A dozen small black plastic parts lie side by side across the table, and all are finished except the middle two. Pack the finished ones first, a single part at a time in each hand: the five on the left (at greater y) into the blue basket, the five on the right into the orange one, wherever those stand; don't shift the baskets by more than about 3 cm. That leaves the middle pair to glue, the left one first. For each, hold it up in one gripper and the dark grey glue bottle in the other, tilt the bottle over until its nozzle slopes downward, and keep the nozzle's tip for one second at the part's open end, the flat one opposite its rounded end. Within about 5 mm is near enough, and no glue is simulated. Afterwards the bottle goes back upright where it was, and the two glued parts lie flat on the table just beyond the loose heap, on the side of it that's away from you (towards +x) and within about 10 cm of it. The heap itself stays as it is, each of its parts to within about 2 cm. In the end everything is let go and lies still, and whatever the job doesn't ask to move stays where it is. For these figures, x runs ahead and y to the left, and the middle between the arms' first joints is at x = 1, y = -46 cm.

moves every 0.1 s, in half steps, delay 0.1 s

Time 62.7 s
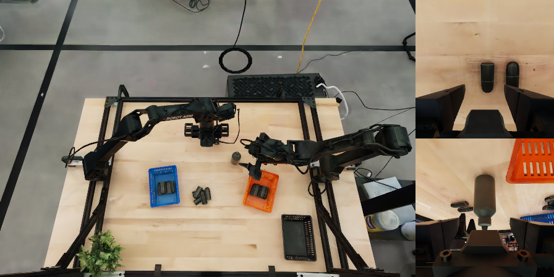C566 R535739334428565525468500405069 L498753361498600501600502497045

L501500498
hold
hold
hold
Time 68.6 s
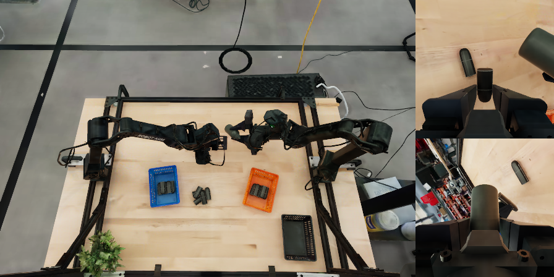C566 R523729357408536513525583451038 L510746352553579531585452477020

R486494504538484505490 L511490488512502482490
R488492505538484505490 L510490490510502485490
R486490501538486505490 L509492491509502489490
R485492503537488507490 L507494495509500489490
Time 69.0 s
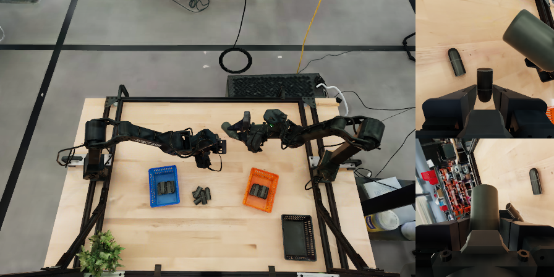C566 R520727358405529511526594477038 L512744350562570536579445471020

R485494503539488508490 L507494495508500490490
R485494503539488508490 L507492495508502490490
R486494501539490508490 L509492491510502487490
R487494502539490508490 L509494489510502485490
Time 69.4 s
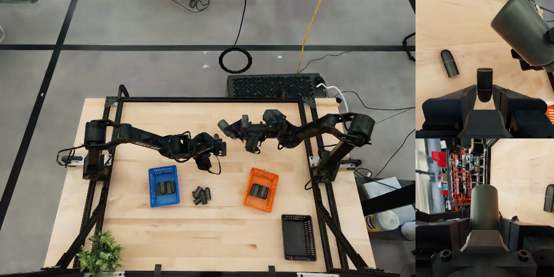C566 R517726359403521508522597505038 L514743349567563539574441467020

R487492502541490509490 L511492488512502482490
R484492500539490508490 L512490486515502481490
R484494500539494508490 L511490488514500483490
R484494500539494508490 L510492490513500484490
